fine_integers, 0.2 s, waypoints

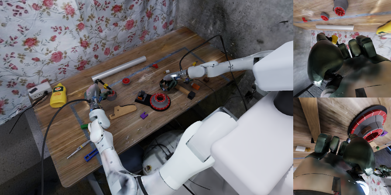R 485 -60 38, -9 69 -72, -99 -1 11, 0, tips 46 -151 236, 44 -158 234, 37 -138 147, 59 -137 142, 72 -143 123. L 619 282 192, 38 -67 -65, 93 29 24, 69, tips -40 134 233, -40 218 231, -9 153 138, 12 156 132, 27 165 118. Camera -57 482 1002, 47 -35 -81, -59 -80 0
48458,-6003,3792,-17744,18375,8293,0,4624,-15132,23606,4376,-15773,23423,3683,-13763,14653,5911,-13701,14189,7248,-14309,12303,61920,28205,19203,14588,17808,-3862,6916,-4026,13378,23347,-3996,21819,23055,-921,15300,13751,1230,15562,13160,2661,16516,11826

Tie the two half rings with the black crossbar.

48453,-5996,3792,-17750,18361,8299,0,4632,-15137,23601,4377,-15771,23422,3683,-13763,14653,5911,-13701,14189,7248,-14309,12303,61039,26180,19201,12142,17579,-6564,2624,-4043,13331,23347,-3984,21788,23059,-921,15300,13751,1227,15567,13153,2661,16516,11826
